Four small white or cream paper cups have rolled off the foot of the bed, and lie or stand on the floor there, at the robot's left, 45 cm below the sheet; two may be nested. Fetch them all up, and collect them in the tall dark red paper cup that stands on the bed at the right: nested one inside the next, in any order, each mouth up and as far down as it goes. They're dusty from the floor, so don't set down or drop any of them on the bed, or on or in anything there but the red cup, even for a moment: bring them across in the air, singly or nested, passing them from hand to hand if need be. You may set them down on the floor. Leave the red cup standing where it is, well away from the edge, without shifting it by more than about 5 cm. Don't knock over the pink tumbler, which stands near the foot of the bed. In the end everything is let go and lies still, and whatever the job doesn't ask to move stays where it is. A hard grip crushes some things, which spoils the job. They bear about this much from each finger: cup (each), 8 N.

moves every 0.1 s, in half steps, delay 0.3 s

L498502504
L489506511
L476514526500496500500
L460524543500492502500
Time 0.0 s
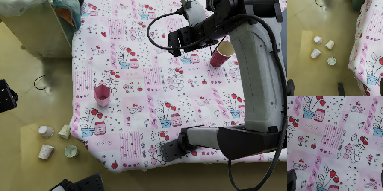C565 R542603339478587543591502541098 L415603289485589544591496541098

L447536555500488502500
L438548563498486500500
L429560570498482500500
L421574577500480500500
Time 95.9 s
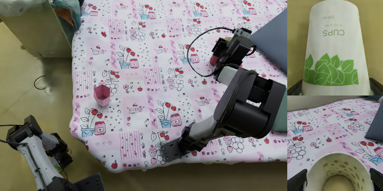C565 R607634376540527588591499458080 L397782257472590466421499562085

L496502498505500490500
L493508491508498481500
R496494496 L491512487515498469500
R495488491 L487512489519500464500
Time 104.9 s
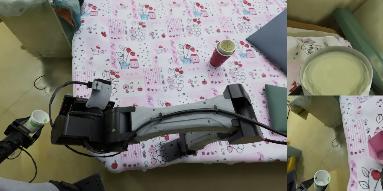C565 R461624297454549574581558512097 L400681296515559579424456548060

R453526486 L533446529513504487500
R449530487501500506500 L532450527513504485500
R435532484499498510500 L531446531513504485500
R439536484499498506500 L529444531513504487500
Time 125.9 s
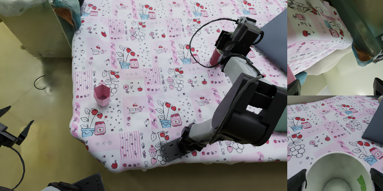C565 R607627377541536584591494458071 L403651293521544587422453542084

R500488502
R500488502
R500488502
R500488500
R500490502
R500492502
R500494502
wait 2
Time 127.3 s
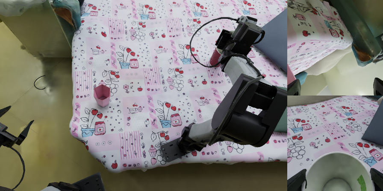C565 R607626377541534584591494458071 L403651293521544587422453542084

hold
hold
hold
R490480483
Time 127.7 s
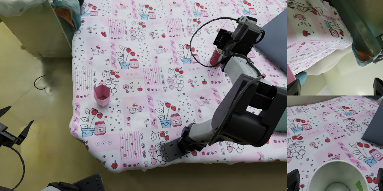C565 R607626377541534584591494458090 L403651293521544587422453542084

R481458466
R468434437
R459424422
R462442430
R472470451
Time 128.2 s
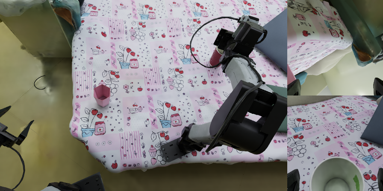C565 R605620371541535584591494458090 L403651293521544587422453542084

R481502468
R486518477492502503500
R488518481494502503500
R490518483494502503500
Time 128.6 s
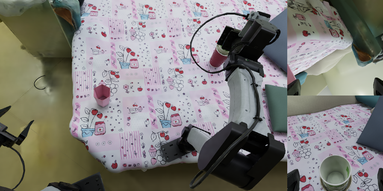C565 R599608361541531586591494459090 L403651293521544587422453542084

R489522485494502503500
R489522485494502503500
R491524485494502503500
R491526485492502503500
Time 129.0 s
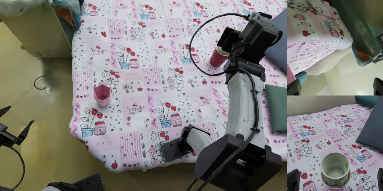C565 R598606358541530586591494459090 L403651293521544587422453542084

R495532491492502503500
R496534498492502503500
R498536500492502503500
R498536500491502505500
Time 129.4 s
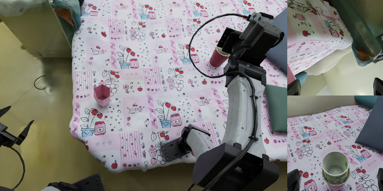C565 R597604356541530586591494459090 L403651293521544587422453542084

R498536500491502505500
R498536500492502503500
R500534500492502503500
R500526500494502503500
R502514502
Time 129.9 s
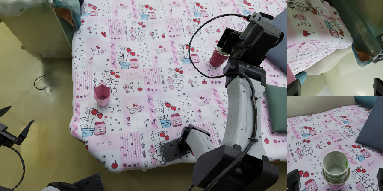C565 R596606355541531586591494458090 L403651293521544587422453542084

R500510502
R502508502
R500506502
hold
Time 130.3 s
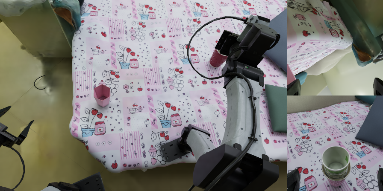C565 R596608355542533585590494458090 L403651293521544587422453542084

hold
hold
hold
hold
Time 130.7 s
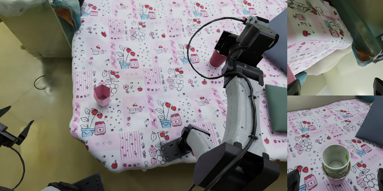C565 R596609355542534584590494458090 L403651293521544587422453542084

hold
hold
hold
hold
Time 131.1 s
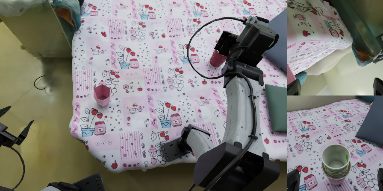C565 R596609355542534584590494458090 L403651293521544587422453542084

hold
hold
hold
hold
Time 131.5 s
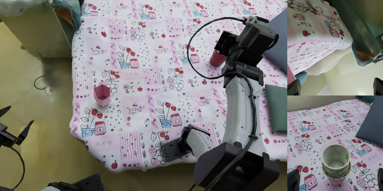C565 R596609355542534584590494458090 L403651293521544587422453542084

hold
hold
hold
hold
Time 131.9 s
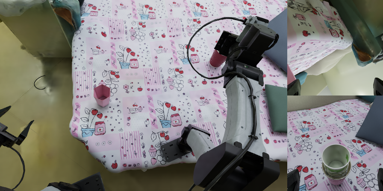C565 R596609355542534584590494458090 L403651293521544587422453542084

done
